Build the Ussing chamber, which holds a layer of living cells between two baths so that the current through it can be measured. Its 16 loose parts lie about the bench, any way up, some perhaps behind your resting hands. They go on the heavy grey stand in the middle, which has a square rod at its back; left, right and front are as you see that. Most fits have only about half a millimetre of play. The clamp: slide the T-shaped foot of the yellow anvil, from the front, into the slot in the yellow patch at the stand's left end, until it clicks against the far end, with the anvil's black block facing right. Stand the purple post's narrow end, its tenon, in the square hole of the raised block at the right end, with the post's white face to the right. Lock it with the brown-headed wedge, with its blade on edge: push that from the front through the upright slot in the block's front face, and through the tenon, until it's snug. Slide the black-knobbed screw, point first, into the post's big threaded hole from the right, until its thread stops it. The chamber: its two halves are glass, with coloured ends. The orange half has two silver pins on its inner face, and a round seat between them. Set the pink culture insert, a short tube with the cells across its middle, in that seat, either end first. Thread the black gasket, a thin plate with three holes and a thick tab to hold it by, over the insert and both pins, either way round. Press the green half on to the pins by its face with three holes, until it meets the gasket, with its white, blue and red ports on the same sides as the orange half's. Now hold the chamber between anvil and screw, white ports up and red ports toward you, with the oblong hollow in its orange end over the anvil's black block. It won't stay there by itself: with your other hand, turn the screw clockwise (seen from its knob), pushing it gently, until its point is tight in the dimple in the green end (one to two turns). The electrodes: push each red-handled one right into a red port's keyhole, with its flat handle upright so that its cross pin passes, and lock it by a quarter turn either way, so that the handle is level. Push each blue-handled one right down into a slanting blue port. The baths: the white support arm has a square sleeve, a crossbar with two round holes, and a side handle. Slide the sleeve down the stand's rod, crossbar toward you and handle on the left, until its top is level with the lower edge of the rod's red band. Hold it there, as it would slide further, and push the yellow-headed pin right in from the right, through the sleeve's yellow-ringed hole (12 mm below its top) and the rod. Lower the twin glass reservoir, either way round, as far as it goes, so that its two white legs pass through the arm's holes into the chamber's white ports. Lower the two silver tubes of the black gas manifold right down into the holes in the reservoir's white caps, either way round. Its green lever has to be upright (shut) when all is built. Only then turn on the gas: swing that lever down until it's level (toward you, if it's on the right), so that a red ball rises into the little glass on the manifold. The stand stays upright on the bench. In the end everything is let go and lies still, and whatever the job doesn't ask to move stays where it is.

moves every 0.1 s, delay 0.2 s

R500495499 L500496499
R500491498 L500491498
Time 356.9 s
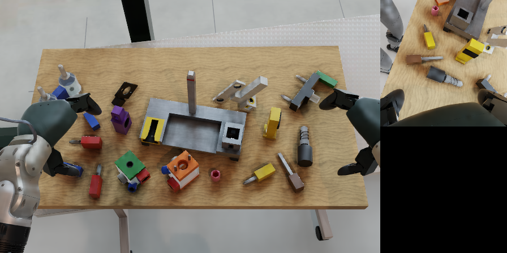C563 R550665326440580507483479596096e571648259 L451664330553585501524484596095e431647262

R500478495 L500480495
R501468493 L499471494
R501464491497498501500 L500469494500500501500
R501465491493497502500 L501471495500500502500
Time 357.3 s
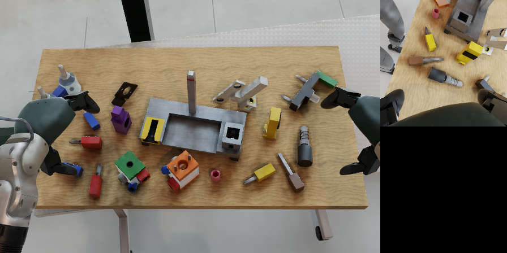C563 R550659324441581507483479596096e572646259 L451659329552585501524484596095e430646262

R504468488485493503500 L504478505500501506460
R506471485478490504500 L506485514499501509460
R507478485477490504500 L510498526496502513462
R506484486478490504500 L509509534494501515477
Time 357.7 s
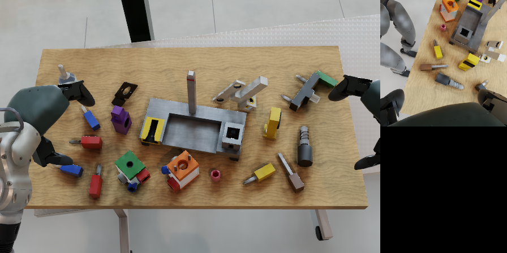C563 R552645319440579487474496597096e575638263 L453649331546589501527485595066e430642268

R503493489483493504500 L510518536494501516488
R503496493488495503500 L509524533494501516495
R501499496493497502500 L507526522495500514500
R501499499497498501500 L504525514496500511500
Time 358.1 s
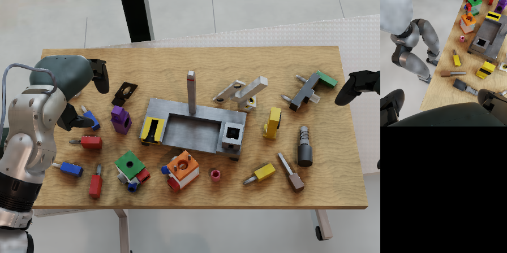C563 R553642316439573469467512594096e576632267 L458652342533594496531494595049e434639278

L502518506498500507500
L501510504500500504500
R500498499 L501502503
R500498499
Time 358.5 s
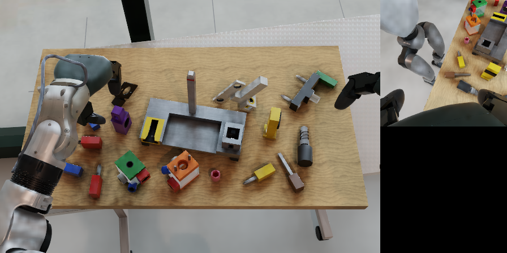C563 R553642316440572467466514593096e576632267 L459660345525597492531500595049e438639282

R500498500
L500498501
L500498501
L500498501
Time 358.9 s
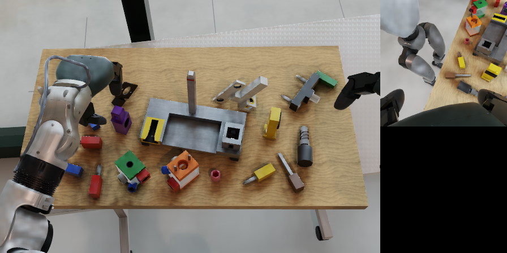C563 R553642316439572466465514593096e576632267 L459660345524597492531500595049e438639282

hold
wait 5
L503509499
L506518498501499500500
L506522498
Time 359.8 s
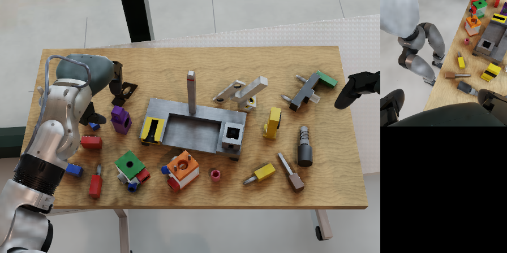C563 R553642316439572466465514593096e576632267 L460660346523597492532500595049e438640282

L505521498
L504519498
L503520498
L501515498
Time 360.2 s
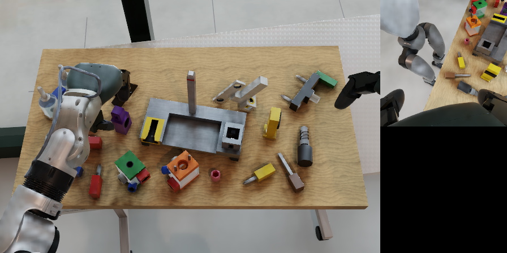C563 R553642316439572466465514593096e576632267 L462667345524597494532498595049e440642281

L499510498
L499507498
L499506498499499500488
L499506498499499500488
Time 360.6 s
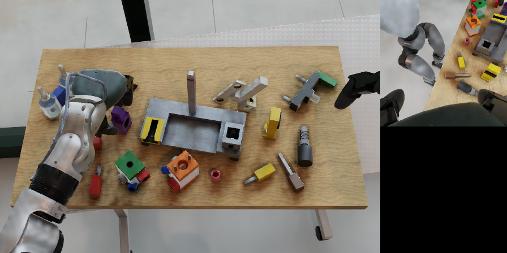C563 R553642316439572466465514593096e576632267 L463670345523597494531498595048e440644281

L499505498498499500492
L499504498
L499503499
L500502499
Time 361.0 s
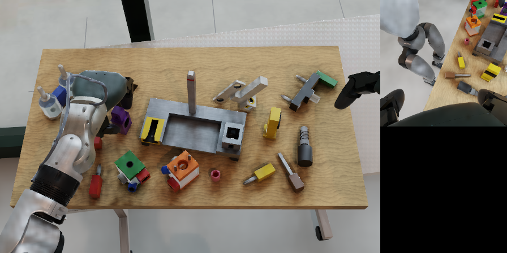C563 R553642316439572466465514593096e576632267 L463670345523597494531499595039e441644280

hold
L500501499500500500463
L500500500500500500463
L501500500500500500477
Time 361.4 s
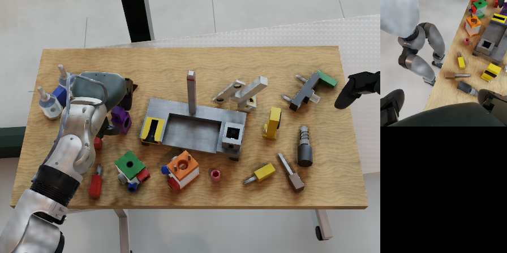C563 R553642316439572466465514593096e576632267 L462671345523597493530500595027e441644280

L501500500500500500477
L501500500500500500477
L501495500
L500491500
L501485500
L500479502
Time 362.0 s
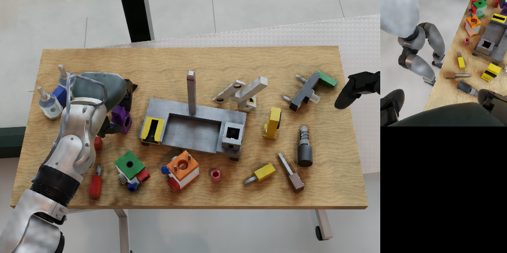C563 R553642316439572466465514593096e576632267 L463671344523597492530501595027e440644280

L500483502
L500489502
L500494502
L499495502
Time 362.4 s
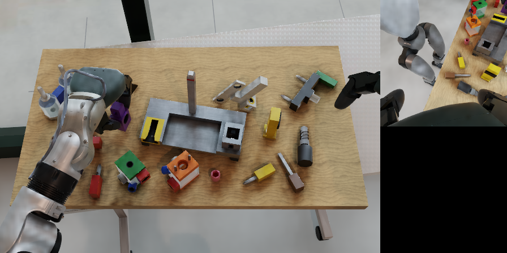C563 R553642316439572466465514593096e576632267 L463667344523597492531501595027e440643281

L499495502
L499495502
L500496502
L500497502
hold
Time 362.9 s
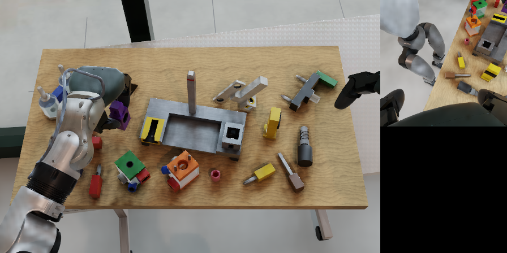C563 R553642316439572466465514593096e576632267 L463666344523597492530500595027e440643281

hold
hold
hold
R499498499503500501460 L500498499498501496490
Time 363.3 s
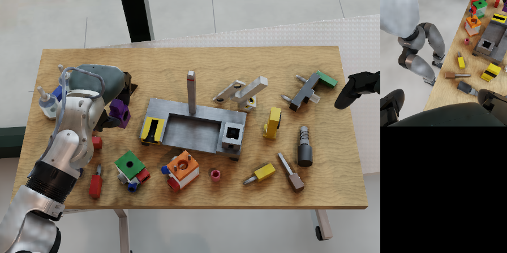C563 R553642316439572466465514593096e577632267 L463665345523597493530500595027e440642281

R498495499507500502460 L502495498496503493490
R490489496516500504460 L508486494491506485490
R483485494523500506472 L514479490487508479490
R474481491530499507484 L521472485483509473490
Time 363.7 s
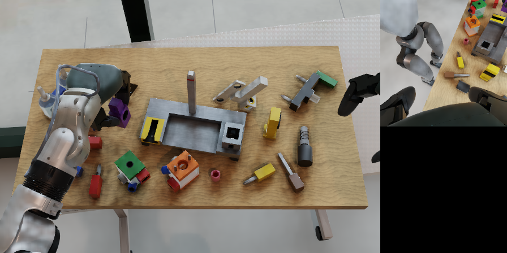C563 R553641315438574472466507594061e576634265 L463664344530594488533501594027e440641282

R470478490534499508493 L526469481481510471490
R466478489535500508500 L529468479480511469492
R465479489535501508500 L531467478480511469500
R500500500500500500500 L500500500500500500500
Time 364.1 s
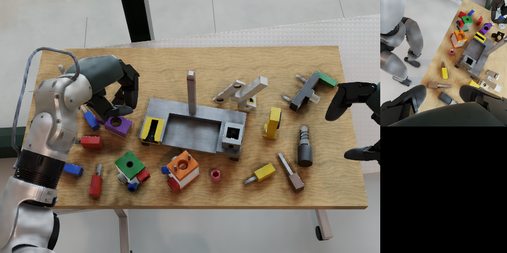C563 R542636312430572497465470589046e575640260 L472654339557575465544508589000e440639284

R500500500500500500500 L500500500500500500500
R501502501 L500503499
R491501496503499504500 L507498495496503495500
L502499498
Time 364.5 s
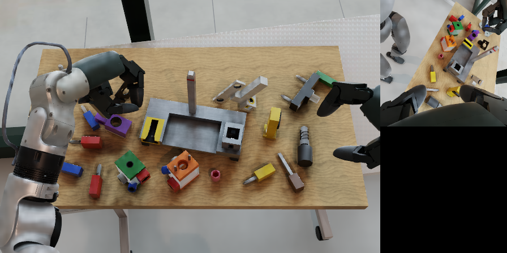C563 R539634312429570504466460585046e574643258 L474651338562568461547508588000e441639285

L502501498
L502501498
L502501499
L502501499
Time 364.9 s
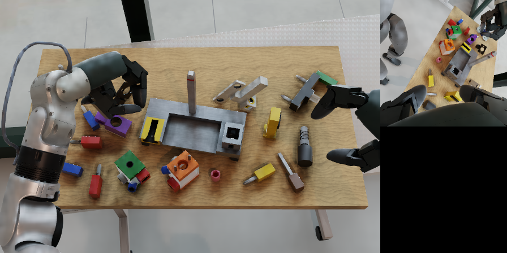C563 R539634312428570505466459585046e573645258 L474651337563567460547508588000e441639285

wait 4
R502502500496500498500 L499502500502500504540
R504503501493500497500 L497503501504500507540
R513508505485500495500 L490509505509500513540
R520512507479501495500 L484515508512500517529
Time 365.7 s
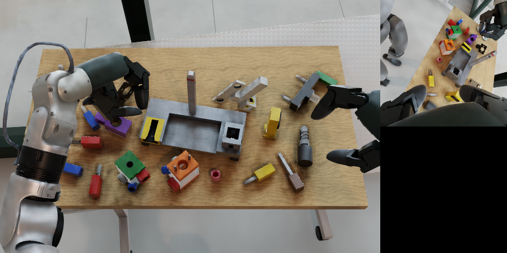C563 R539634312430571503466462586046e574643258 L475651337561568460548509587017e441639285

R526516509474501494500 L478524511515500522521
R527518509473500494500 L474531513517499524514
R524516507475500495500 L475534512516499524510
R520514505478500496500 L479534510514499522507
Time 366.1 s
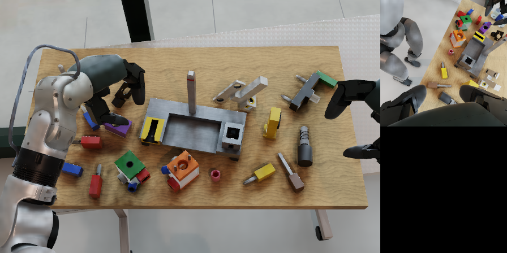C563 R548638314435575485466489593046e576637262 L468657341543586473546504589039e440639283

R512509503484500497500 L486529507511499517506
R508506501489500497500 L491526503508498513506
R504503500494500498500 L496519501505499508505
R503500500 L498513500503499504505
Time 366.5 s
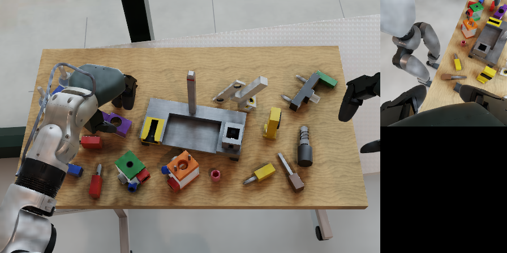C563 R552642315438572469466511593046e577632266 L463668343524596486545502589041e439641281

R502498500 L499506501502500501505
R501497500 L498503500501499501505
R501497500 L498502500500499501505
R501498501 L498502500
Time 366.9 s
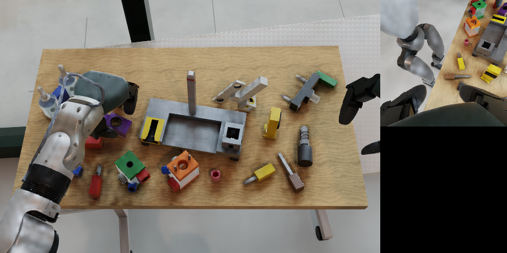C563 R553642315438572467466513593046e577632267 L463671343521597488545501589042e439643280

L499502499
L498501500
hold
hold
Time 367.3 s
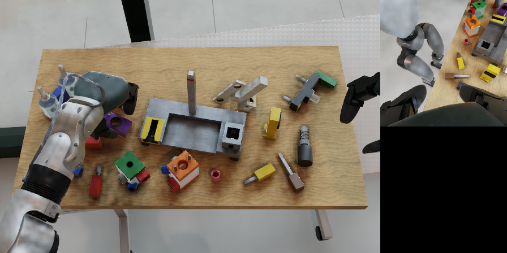C563 R553642315439572467466513593046e577631267 L463671343521597488545501589042e439643280

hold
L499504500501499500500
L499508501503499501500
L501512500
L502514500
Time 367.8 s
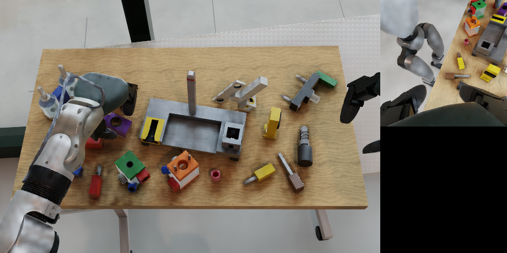C563 R553642315439572467466513593046e577631267 L463672343521597489544500590042e439644280

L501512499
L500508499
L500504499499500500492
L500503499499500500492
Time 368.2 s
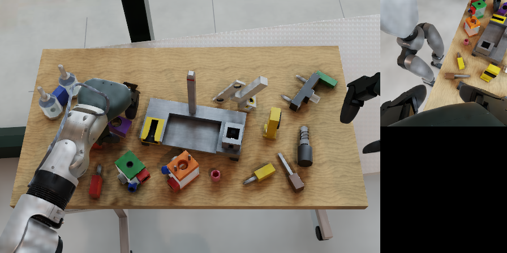C563 R553642315439572467466513593046e577631267 L464676343520598491544499590042e440645279

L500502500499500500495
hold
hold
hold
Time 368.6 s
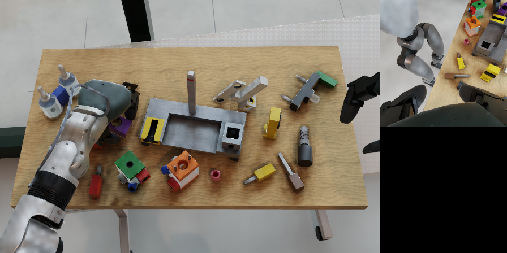C563 R553642315439572467466513593046e577631267 L463676343520598490543500590039e440645279

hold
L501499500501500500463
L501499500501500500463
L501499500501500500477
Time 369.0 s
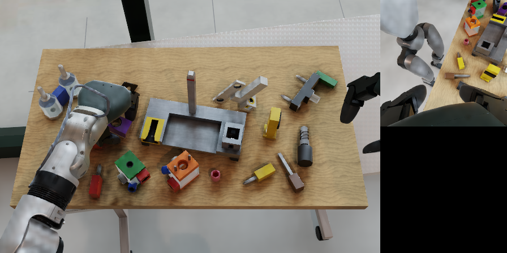C563 R553642315439572467466513593046e577631267 L463677342520598490544500590027e440645279

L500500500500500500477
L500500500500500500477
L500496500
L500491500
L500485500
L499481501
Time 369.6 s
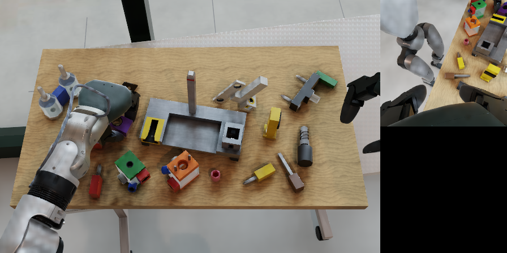C563 R553642315439572467466513593046e577631267 L464676342520598490544500590027e440645279

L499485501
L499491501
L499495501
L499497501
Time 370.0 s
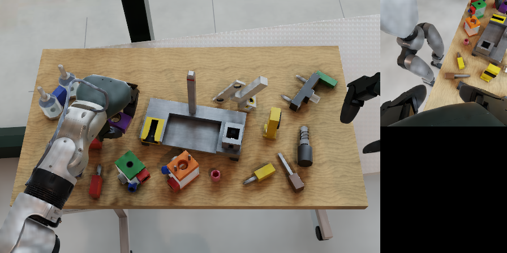C563 R553642315439572467466513593046e577631267 L464672342519598490544500590027e439644279

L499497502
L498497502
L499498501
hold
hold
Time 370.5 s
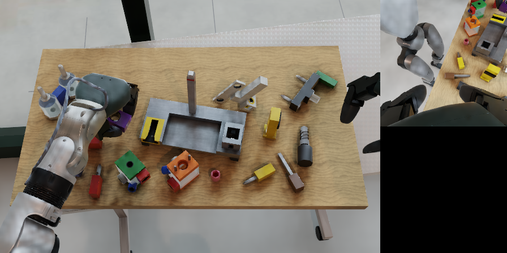C563 R553642315439572467466513593046e577631267 L464671342520598491544500590027e439644279

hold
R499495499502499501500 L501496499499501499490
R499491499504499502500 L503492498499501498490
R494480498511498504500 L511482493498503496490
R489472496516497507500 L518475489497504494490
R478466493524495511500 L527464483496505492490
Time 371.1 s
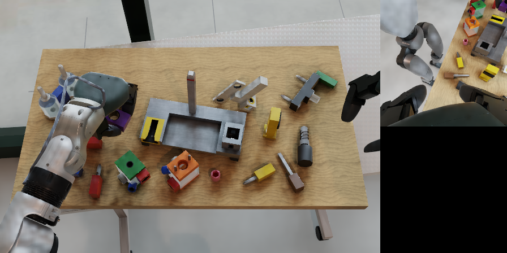C563 R553640316439574471466509593046e577632266 L465669342521597489545501589027e439643280

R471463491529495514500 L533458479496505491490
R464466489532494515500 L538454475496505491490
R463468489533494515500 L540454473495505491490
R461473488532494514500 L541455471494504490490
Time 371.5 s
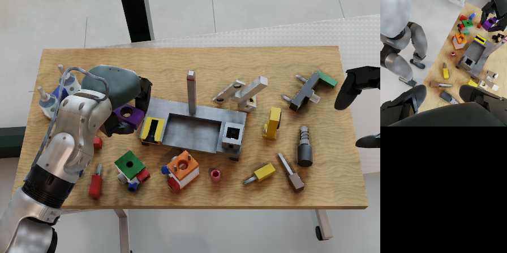C563 R545629314431572491462474589046e576636264 L475655335530594483549500587027e440642282

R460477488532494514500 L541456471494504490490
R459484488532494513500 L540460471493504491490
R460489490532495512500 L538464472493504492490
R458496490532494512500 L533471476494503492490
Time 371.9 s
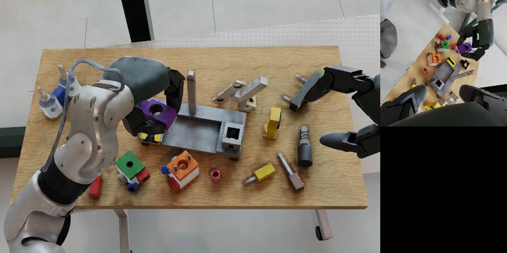C563 R530620311419557512465435568046e570646263 L490638326540588475555499583027e445638288

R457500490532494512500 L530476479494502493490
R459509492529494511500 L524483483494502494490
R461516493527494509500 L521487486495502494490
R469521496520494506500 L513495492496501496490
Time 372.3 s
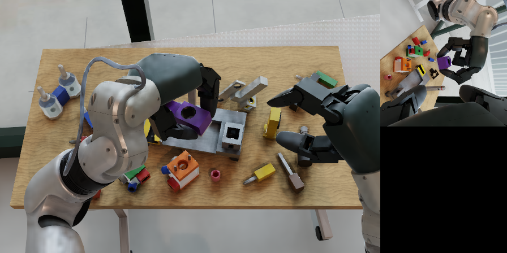C563 R517619310410535527475410536045e561656260 L502627318547582467559498581027e452632294

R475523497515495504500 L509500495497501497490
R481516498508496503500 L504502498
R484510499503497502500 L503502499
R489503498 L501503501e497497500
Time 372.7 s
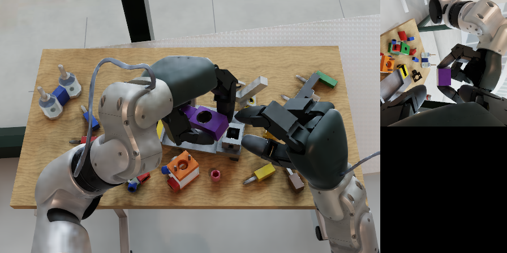C563 R509626310408524531480403516045e554661257 L505625315550578463561499579027e455631295

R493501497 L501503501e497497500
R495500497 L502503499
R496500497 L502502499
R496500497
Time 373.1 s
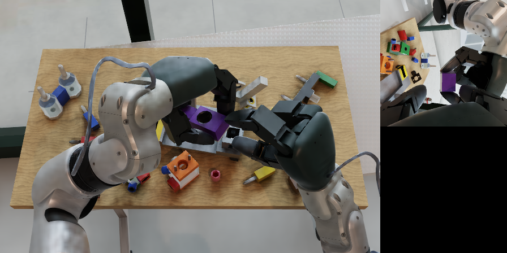C563 R507627311408525530479403515045e553661257 L506625315550578462561499579027e455630295

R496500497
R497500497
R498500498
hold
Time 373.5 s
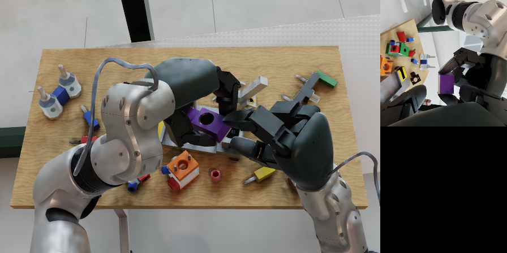C563 R506627310407524529480403515045e552662257 L506626315550578462561499580027e455630295

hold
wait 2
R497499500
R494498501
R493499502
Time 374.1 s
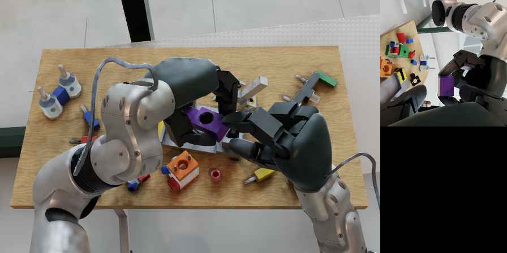C563 R506627310407523528481403515045e552662257 L506626315550578463560499580027e455630295

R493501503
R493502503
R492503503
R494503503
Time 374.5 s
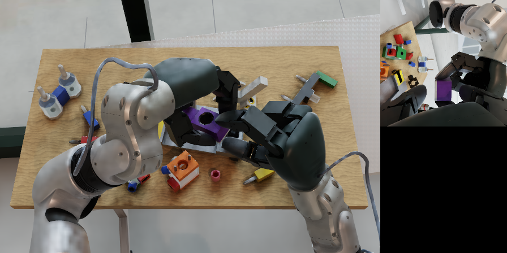C563 R503626310407522528481403515045e550662258 L506626315550578463560499580027e455630295

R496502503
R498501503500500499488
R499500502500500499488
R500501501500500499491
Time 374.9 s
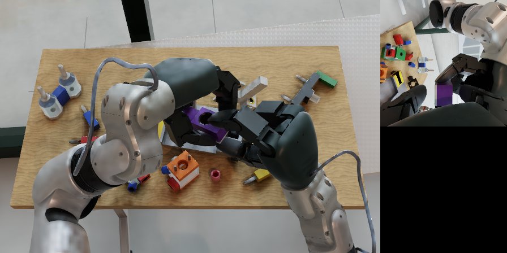C563 R502627311407523528481403515043e549662259 L506626315550578463560499580027e455630295

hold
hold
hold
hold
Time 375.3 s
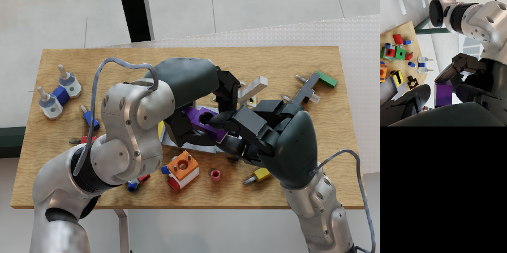C563 R502627311407523528480403515035e549662259 L506626315550578463560499580027e455630295

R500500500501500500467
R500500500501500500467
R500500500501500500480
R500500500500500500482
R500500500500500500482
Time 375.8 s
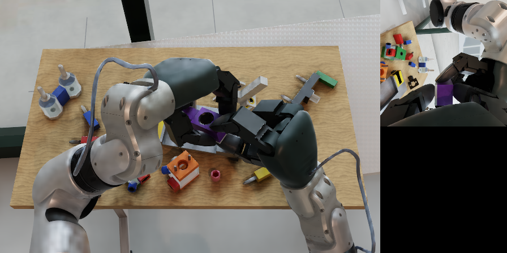C563 R502627311407523528481403515023e549662259 L506626315550578463560499580027e455630295

R500500500500500500482
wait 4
L500500500500500500533
L500500500500500500533
L498496502500500500524
L495492504500500500516
L489483507499499500511
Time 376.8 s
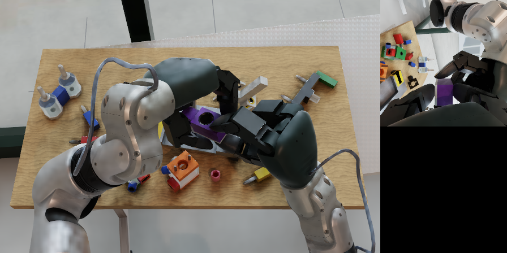C563 R502627311407523528480403515023e549662259 L505625315550578463561499579044e454629295

L484477510499498500509
L473479509498496500507
L465484507497495500506
L451494506496494500505e464496484
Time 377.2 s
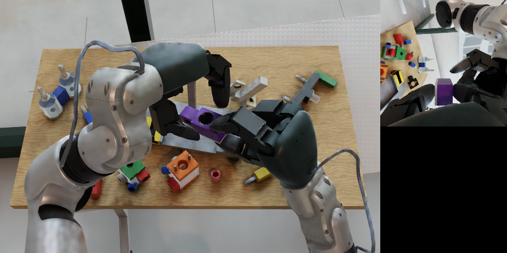C563 R502627311407523528480403515023e549662259 L500619318550579464559499581049e450626294

L441502505495494500505e458502477
R500500501499499496490 L436510503495495500505
R500501502497498492490 L437513503496495499505
R503504506493496485490 L436516503497495499505
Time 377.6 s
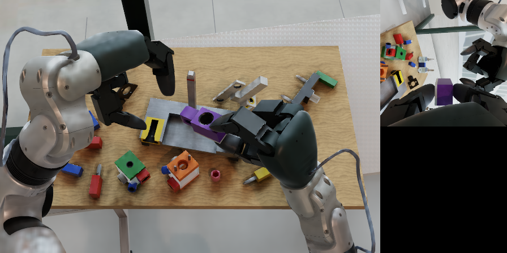C563 R502627311407525528478403515023e551661260 L480619320552578465551504586049e439625288

R506505509490494480490 L435518503498495499505
R508509514488493476490 L437521502498495499500
R509512517486493475490 L439523502499495499500e483503472
R510514518485493474490 L447523502499495500500e487501478
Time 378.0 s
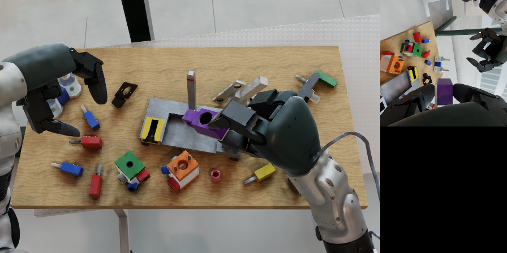C563 R504631315418555518449417521023e557655268 L454628321555576465543510590050e429630277

R509516518485492474490 L454523502499496499500
R508518518485492474490 L467522501499496499500
R508519518485492473490 L473522500499496500500
R508520518485492473490 L483516499499497500500
